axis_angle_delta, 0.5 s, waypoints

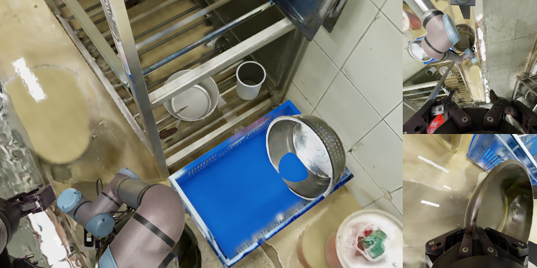R 422 261 131, -34 -24 -91, -75 -52 41, 5. L 381 284 984, 49 2 -87, -3 100 0, 87. Camera 142 26 1682, 34 -11 -93, -30 -95 0

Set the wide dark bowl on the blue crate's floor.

right position: -0.3 1.0 20.4; rotation: 0.78 -0.01 0.62 32.1; gripper: 0.0
